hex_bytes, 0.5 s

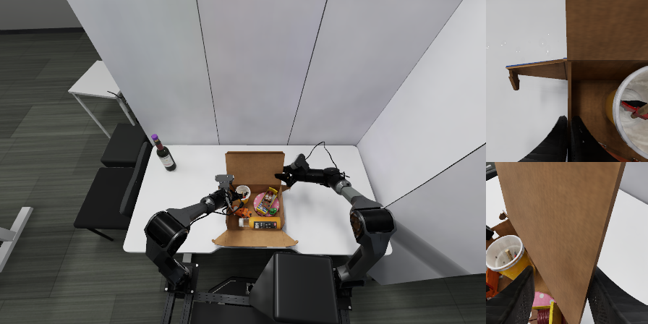R 153 829 482, -81 46 37, 51 23 83, 40. L -83 924 418, 1 89 45, 100 -1 -2, 3. Camera 1022, -1 84 55, 100 1 0

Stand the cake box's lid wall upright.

8BD92987980A8228FE9B086581D79C8007F97FACC9
